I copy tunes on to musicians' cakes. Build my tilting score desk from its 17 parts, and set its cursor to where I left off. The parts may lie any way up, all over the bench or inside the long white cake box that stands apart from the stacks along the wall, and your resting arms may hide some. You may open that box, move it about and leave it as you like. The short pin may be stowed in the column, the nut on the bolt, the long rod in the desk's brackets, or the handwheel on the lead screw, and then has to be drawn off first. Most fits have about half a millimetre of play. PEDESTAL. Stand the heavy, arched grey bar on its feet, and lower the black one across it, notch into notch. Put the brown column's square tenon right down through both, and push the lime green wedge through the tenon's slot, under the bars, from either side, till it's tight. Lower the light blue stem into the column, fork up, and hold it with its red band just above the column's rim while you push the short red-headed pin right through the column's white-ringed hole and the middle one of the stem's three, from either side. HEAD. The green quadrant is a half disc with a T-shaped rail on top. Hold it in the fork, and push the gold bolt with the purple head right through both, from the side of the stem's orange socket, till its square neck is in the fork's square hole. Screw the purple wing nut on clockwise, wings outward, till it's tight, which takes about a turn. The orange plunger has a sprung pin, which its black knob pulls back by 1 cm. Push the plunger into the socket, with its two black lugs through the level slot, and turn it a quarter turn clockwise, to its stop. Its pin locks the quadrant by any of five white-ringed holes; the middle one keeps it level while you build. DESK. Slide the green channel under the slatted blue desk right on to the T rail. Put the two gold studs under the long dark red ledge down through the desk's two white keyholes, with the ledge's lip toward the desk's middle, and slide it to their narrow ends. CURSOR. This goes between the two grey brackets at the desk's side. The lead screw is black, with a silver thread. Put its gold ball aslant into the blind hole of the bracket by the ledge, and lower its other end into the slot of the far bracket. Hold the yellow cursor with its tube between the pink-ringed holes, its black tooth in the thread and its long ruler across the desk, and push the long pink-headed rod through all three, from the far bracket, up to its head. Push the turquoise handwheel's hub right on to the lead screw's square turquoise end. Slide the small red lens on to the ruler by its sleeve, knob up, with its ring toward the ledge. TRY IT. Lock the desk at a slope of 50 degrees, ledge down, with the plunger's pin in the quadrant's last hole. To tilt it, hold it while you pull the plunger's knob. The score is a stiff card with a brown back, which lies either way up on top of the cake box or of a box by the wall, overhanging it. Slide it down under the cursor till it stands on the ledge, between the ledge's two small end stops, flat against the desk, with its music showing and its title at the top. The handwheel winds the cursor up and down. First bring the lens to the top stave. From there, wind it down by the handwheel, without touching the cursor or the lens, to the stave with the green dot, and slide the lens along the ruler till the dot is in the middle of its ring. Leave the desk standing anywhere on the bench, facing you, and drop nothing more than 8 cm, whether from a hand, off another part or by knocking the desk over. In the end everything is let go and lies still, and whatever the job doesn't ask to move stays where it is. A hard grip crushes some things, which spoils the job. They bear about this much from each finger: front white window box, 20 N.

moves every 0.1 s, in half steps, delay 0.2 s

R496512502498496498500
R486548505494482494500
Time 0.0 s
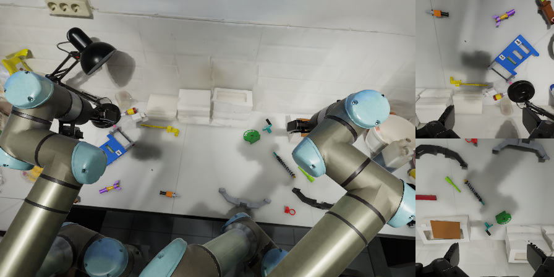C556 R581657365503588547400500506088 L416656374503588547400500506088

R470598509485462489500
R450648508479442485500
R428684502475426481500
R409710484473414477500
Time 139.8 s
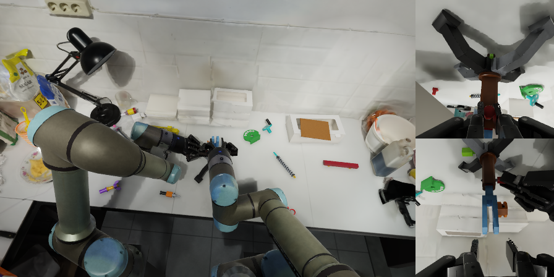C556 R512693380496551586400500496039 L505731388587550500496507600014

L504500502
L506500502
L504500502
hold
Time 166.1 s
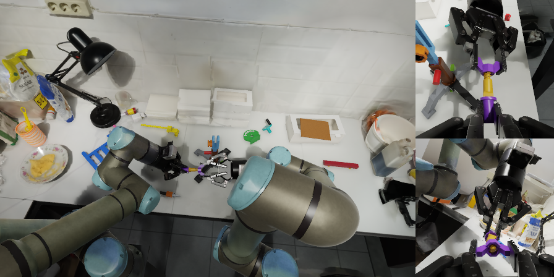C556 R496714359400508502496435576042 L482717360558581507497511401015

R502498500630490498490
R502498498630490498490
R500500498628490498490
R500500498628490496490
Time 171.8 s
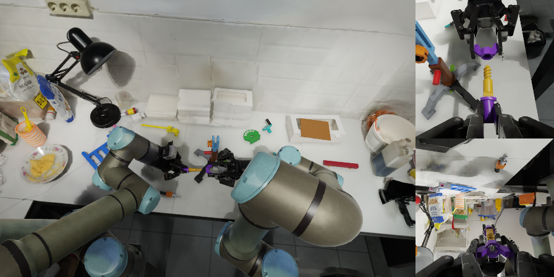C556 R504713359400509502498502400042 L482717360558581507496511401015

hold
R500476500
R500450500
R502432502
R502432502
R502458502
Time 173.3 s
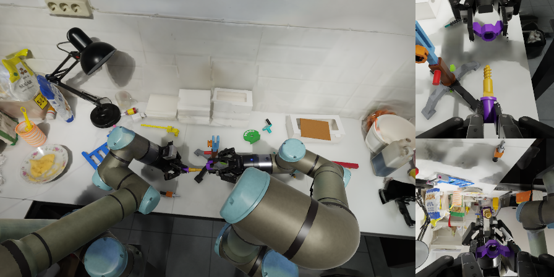C556 R504704356401513498503506400042 L482717360558581507496511401015

R522576461521472471490
R532586462522472465490
R544594466524472461490
R557598473526472455490
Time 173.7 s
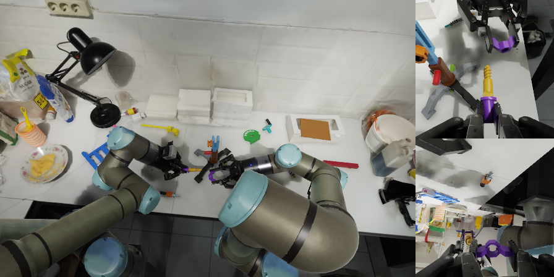C556 R508718349407532485522517404042 L482717360558581507496511401015

R567600483524472451490
R580598492525474449490
R588594502523478447490
R599584511525480445490
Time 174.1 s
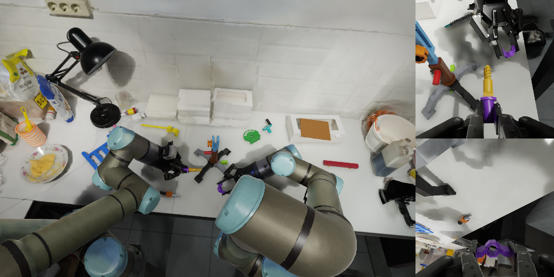C556 R520736346424561477544522413042 L482717360558581507496511401015

R603572521523484443490
R607558527523488443490
R608544533521492445490
R604528535521494449490
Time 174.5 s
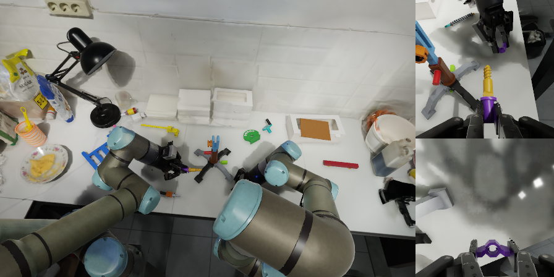C556 R539750349454587482560516422042 L482717360558581507496511401015

R596516533520496455490
R586506530518500459490
R573498526516502465490
R559494523515502471490
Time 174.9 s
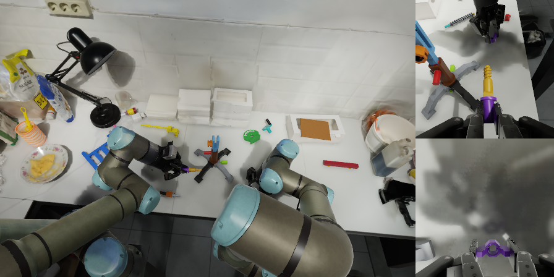C556 R558754355483598493566506425042 L482717360558581507496511401015

R543492518511502477490
R527496511505502486490
R510498503502500494490
hold
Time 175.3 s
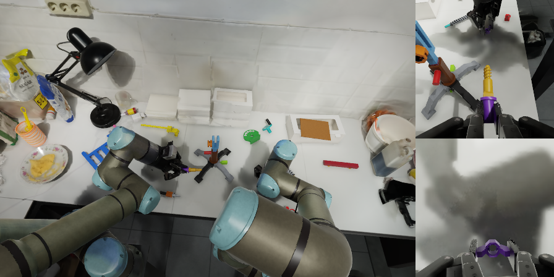C556 R567753358499600501565501424042 L482717360558581507496511401015

hold
hold
hold
R500502500
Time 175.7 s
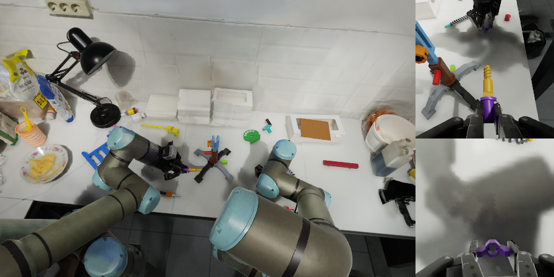C556 R567753358499600501565501424042 L482717360558581507496511401015

R500504500
R500506500
R500506500
R500506500
R500506500
R500506500
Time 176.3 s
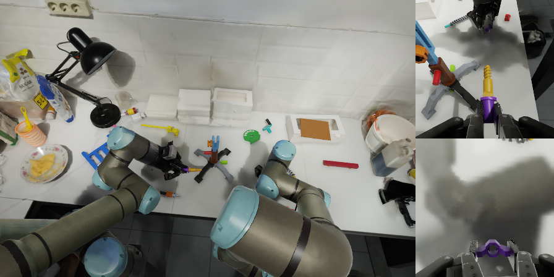C556 R567754358499600501565501424042 L482717360558581507496511401015

hold
R500504500
R500504500
R500506500
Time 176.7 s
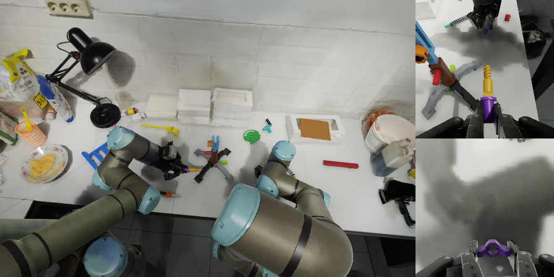C556 R567755359499600501565501424042 L482717360558581507496511401015

R500506500
R500506500
R500506500
R500506500
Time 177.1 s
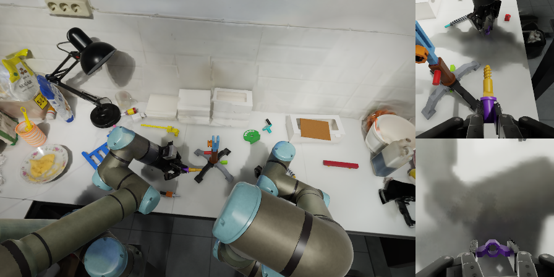C556 R567755359499600501565501424042 L482717360558581507496511401015

R500504500
R500504500
R500504500
R500506498
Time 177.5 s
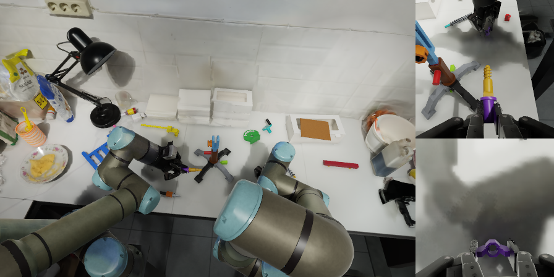C556 R567756359499600501565501424042 L482717360558581507496511401015

R500506498
R500508500
R500506500
R500506500
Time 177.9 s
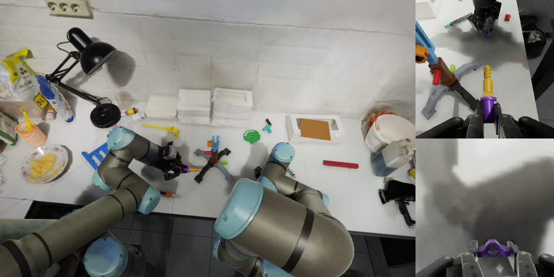C556 R567757358499600501565501424042 L482717360558581507496511401015

hold
R500504500
R500504500
R500506500
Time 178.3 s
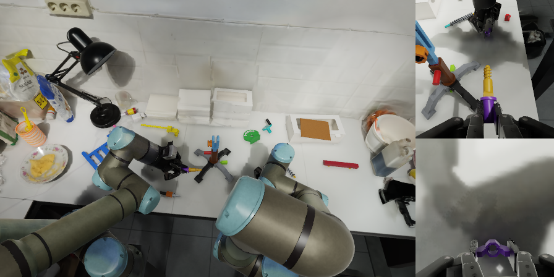C556 R567758358499600501565501424042 L482717360558581507496511401015

R500504500
R498504500
R500504500
R500504500
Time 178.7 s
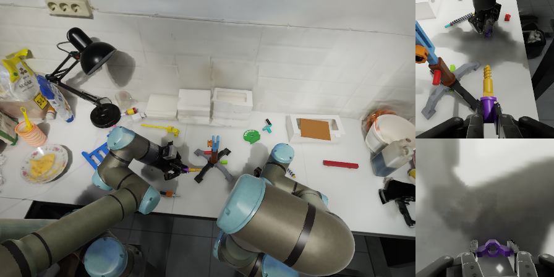C556 R567759358499600501565501424042 L482717360558581507496511401015

hold
hold
hold
R500500500500500500514
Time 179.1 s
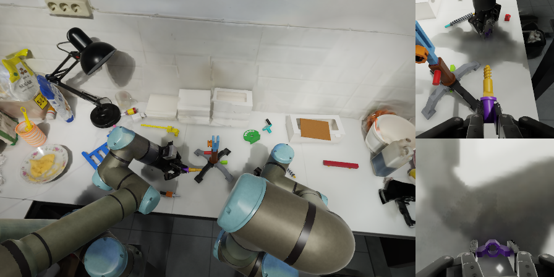C556 R567759359499600501565501424042 L482717360558581507496511401015

R500500500500500500511
R500500500500500500511
R500500500500500500506
hold
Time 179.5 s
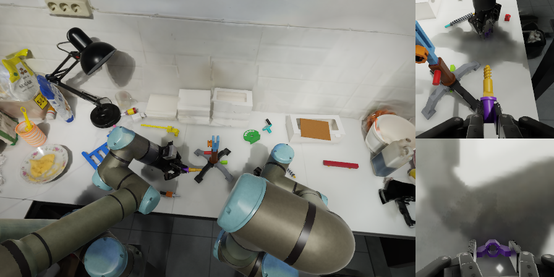C556 R567759359499600501565501424054 L482717360558581507496511401015

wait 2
R500498500
R500492500
R500484500
R502470502
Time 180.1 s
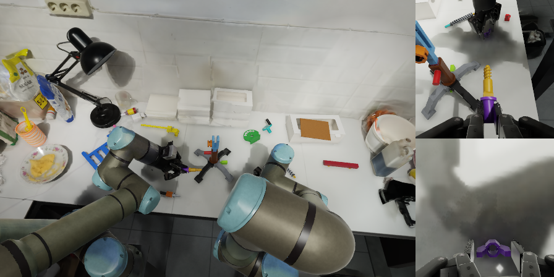C556 R567759358499600501565501424052 L482717360558581507496511401015

R502460502
R502448502500500500528
R500442500500500500528
R502436500500500500527
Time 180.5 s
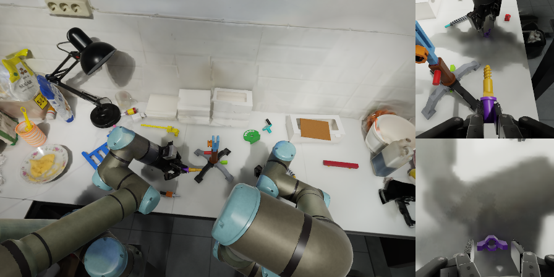C556 R567752358499600501565501424052 L482717360558581507496511401015

R502436500502500500514
R502458502
R500482502
hold
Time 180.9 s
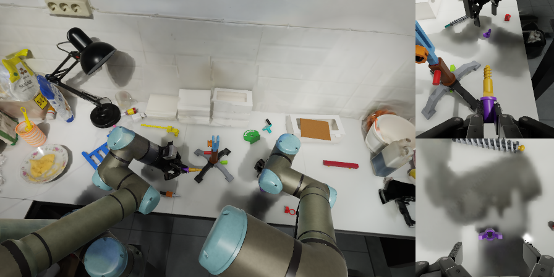C556 R567742358499600501565502424080 L482717360558581507496511401015

hold
R500500504
R501498512502492500500
R503498526504482502500
R504498540506472502500
R507500552508466504500
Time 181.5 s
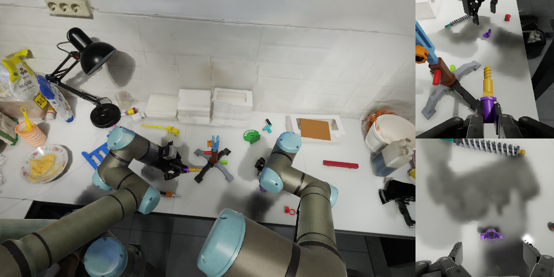C556 R567741360499600502569503428080 L482717360558581507496511401015

R507498562510458502500
R507500570512452501500
R508500578512446501500
R506504582514442501500
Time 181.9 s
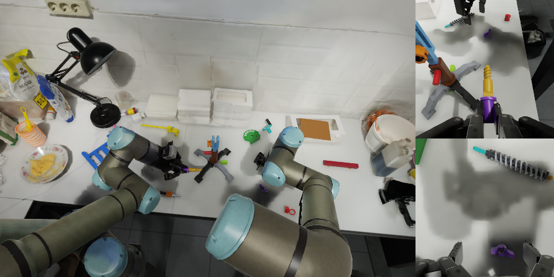C556 R569741371496600508585507447080 L482717360558581507496511401015

R506504586516440501500
R504508586518440499500
R506508588518438497500
R504512586518438495500
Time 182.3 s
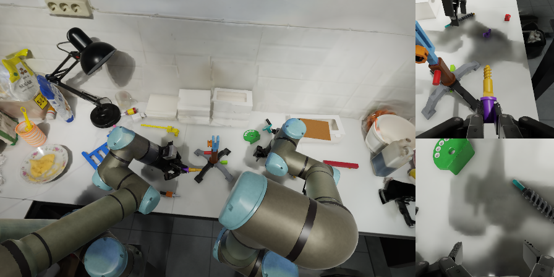C556 R570742387491598515598511483080 L482717360558581507496511401015

R504512584518440495500
R502514578518444495500
R502514572518448495500
R501516564516454495500
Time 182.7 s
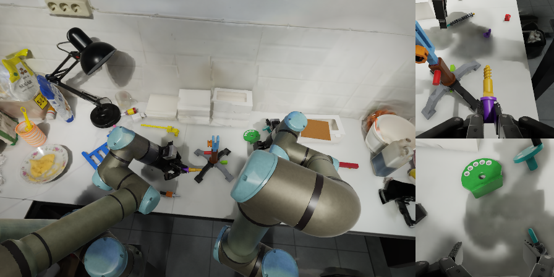C556 R571744402487597522597508523080 L482717360558581507496511401015

R501514556514460495500
R500512544512468495500
R500508532510476496500
R499506520506486498500
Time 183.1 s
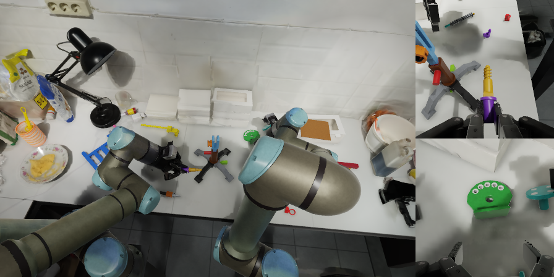C556 R571746413483595527588502548080 L482717360558581507496511401015

R498502510502494500500
hold
hold
hold
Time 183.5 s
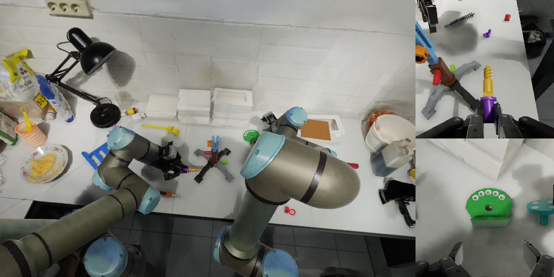C556 R571747416482594529585500553080 L482717360558581507496511401015

hold
R494508506
R489516515
R485520523
R491514516
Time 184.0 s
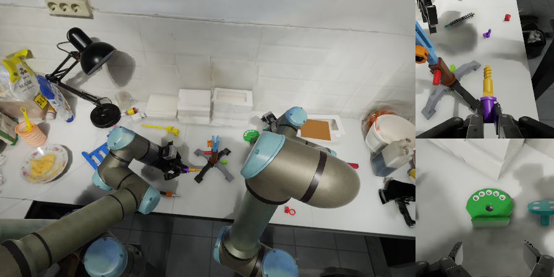C556 R570748417482594529585500553080 L482717360558581507496511401015

R491514516
R489516519
R485520523
R491514516
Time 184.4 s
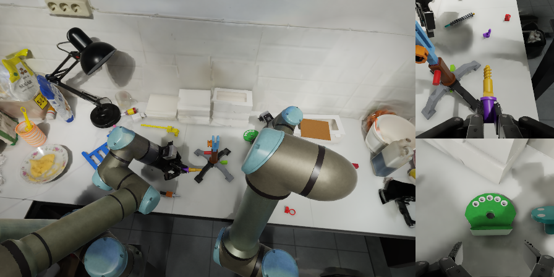C556 R568751420482594529585500553080 L482717360558581507496511401015

R495520510
R496524508
R494526508
R496520506
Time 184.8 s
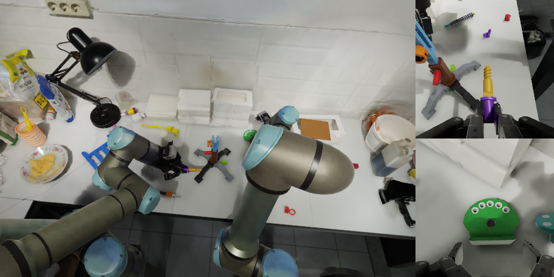C556 R566755423482594529585500553080 L482717360558581507496511401015

R496518506
R498516504
R498514504
R500508504
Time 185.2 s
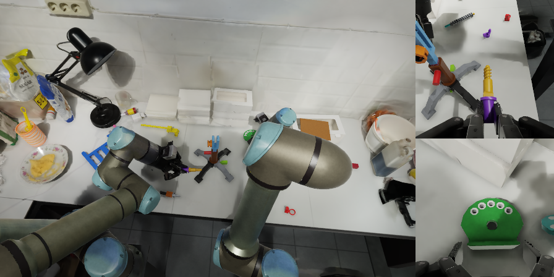C556 R565759424482594529585500553080 L482717360558581507496511401015

R500506502
hold
hold
R500502500498498500460
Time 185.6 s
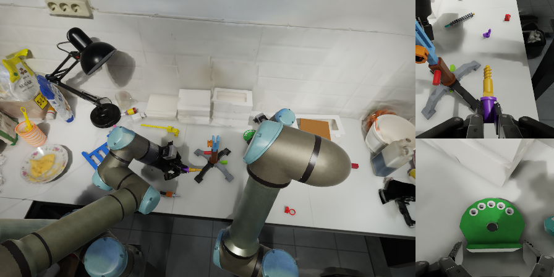C556 R565760424482594529585500553080 L482717360558581507496511401015

R500502500498498500460
R500500500500500500460
R500500500500500498460
R500500500500500500460
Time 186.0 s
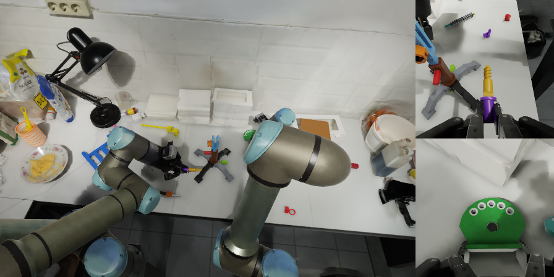C556 R565760424482594528584500554064 L482717360558581507496511401015

R500500500500500500460
hold
hold
hold
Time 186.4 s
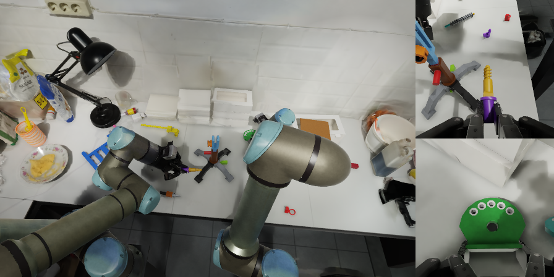C556 R565760424482594529585500553064 L482717360558581507496511401015

hold
R500490500
R500482500
R500460500
R500444502
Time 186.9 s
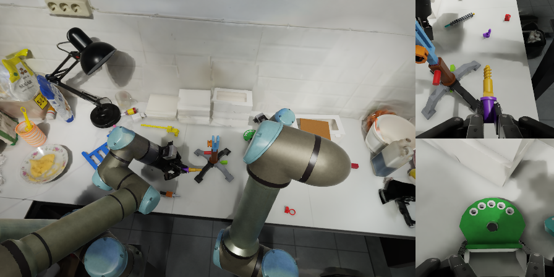C556 R565759424482594528585500553064 L482717360558581507496511401015

R500432502
R500434502
R500458502
R500480502
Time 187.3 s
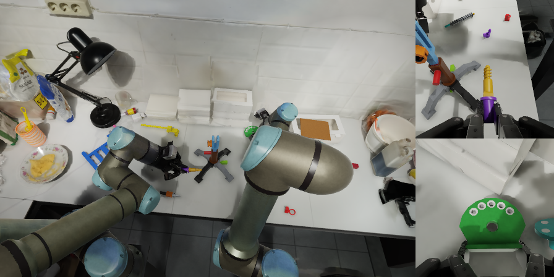C556 R565748424482594528585500553064 L482717360558581507496511401015

hold
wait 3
R498496500498502500490
R494492496496506504490
R488488493491512510490
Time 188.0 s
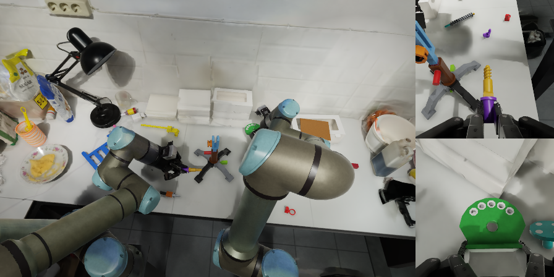C556 R565746424482594528585500553064 L482717360558581507496511401015

R481480487487520519490
R475472483483530525490
R469462478477536529490
R463454472474542531490
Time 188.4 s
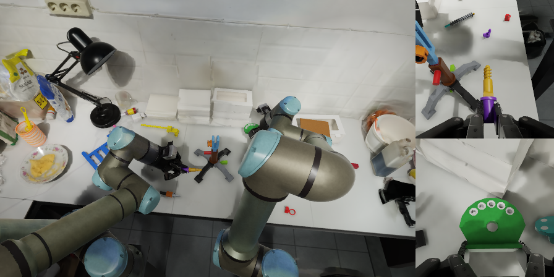C556 R562743422476594523590513543064 L482717360558581507496511401015

R460446468468546534490
R456438462464552534490
R452426460458554536490
R448416457454558536490
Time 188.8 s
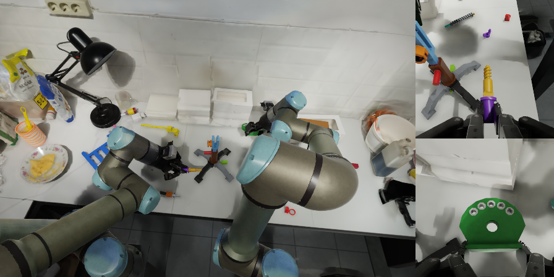C556 R555733416461591514592537511064 L482717360558581507496511401015

R446408457450558537490
R446404455446560537490
R446398453444560535490
R446394453442558533490
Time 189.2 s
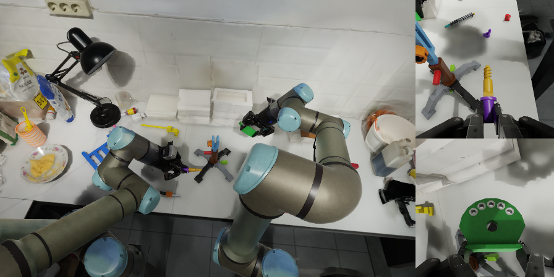C556 R544717408444583503576553464064 L482717360558581507496511401015

R448390455441556531490
R450390458441552529490
R452392460441550527490
R456398462443544525490
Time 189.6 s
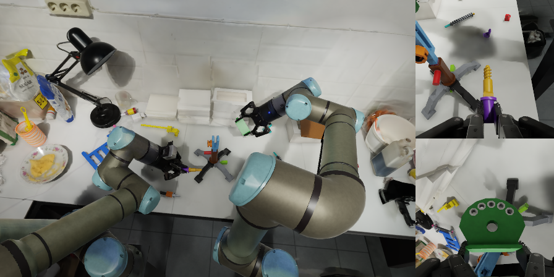C556 R534697399428570498545544422064 L482717360558581507496511401015

R460406466447542523490
R466416470453536518490
R471428475459530516490
R477440481467522514490
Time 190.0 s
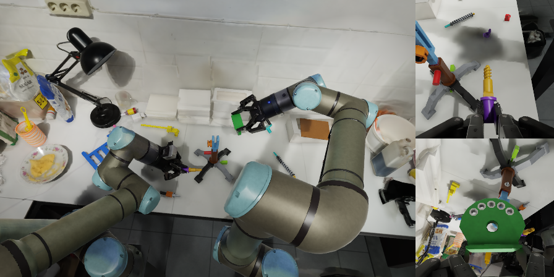C556 R527680392418557497516517403064 L482717360558581507496511401015

R483456487475516511490
R492474492484510507490
R498490496494506502490
hold
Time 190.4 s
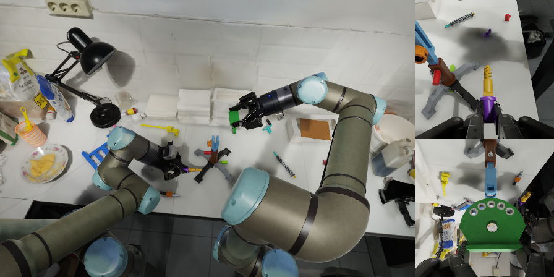C556 R523671389414550496504500400064 L482717360558581507496511401015

hold
hold
hold
R482512503
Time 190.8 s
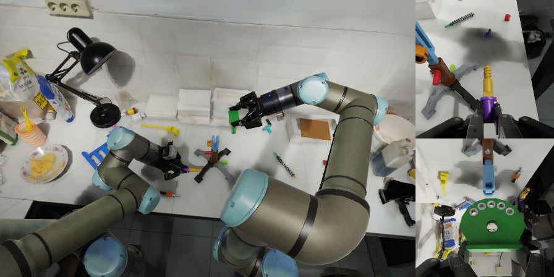C556 R523670389414551497503500400064 L482717360558581507496511401015

R440538503
R400558497
R406550493
R450524492
R486506497
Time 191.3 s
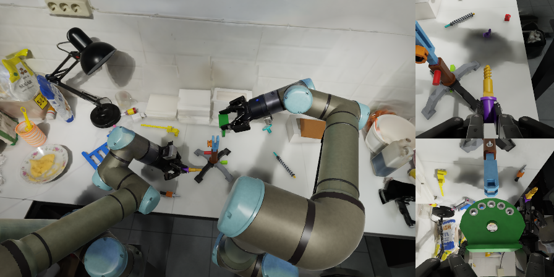C556 R510678389414550497503500400064 L482717360558581507496511401015

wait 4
R500502500
hold
R500504500
R500506500
R500508500
R500508500
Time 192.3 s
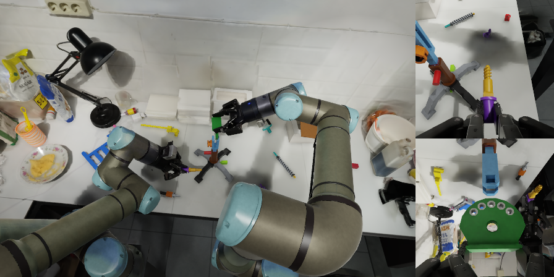C556 R508680389414551497503500400064 L482717360558581507496511401015

R500506500
R500506500
R500506500
R500508500
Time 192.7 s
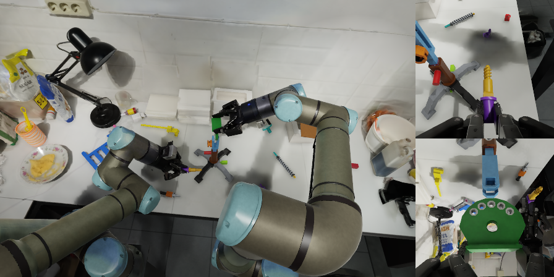C556 R508681389414551497503500400064 L482717360558581507496511401015

R500506502
R500506502
R500506500
R500508500498498500490
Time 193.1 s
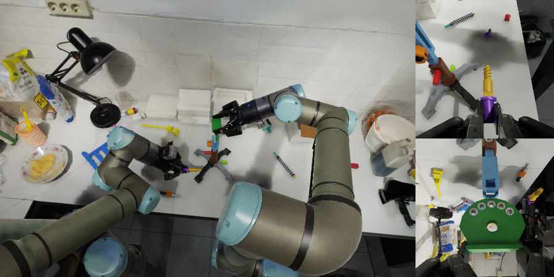C556 R508682389414551497503500400064 L482717360558581507496511401015

R500508500
R500506500
R500504500
R500506500
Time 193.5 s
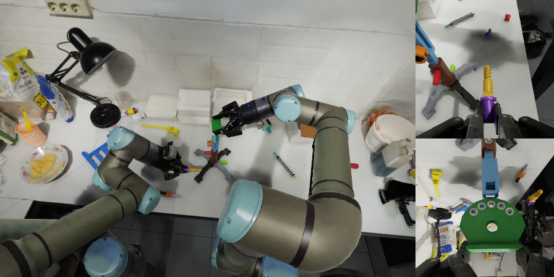C556 R508683389414550496504499400064 L482717360558581507496511401015

R500506500
R500506500
R500506500
R500506500
